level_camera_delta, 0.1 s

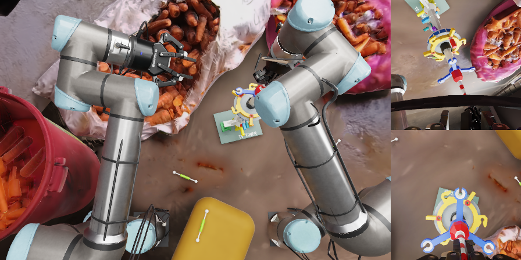R 216 756 337, -2 100 -1, -89 -2 -46, 8. L -15 671 333, 86 51 0, 20 -33 92, 41. Camera 1265, 0 97 24, 100 0 0

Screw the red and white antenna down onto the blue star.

R500501500499520500492 L500500500500500500499
